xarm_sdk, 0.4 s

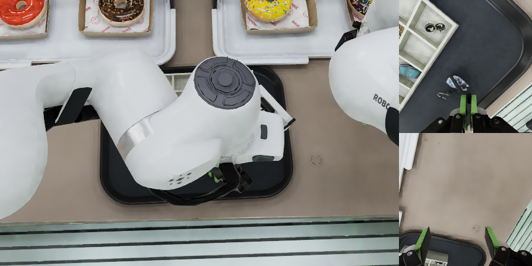R 352 -260 112, 0 0 -100, -94 -34 0, 83. L 247 -29 36, 0 -1 -100, -74 -67 0, 6. Camera -3 3 866, 37 0 -93, -2 -100 -1
right.set_servo_cartesian([351.5, -259.6, 111.5, 179.9, -0.2, -69.9])
right.set_gripper_position(850)
left.set_servo_cartesian([247.5, -29.1, 36.0, 179.8, -0.3, -48.1])
left.set_gripper_position(58)

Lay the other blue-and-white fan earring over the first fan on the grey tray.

right.set_servo_cartesian([351.6, -259.5, 111.7, 179.9, -0.2, -69.9])
left.set_servo_cartesian([268.7, 10.9, 69.3, 179.7, 0.0, -52.8])
left.set_gripper_position(4)
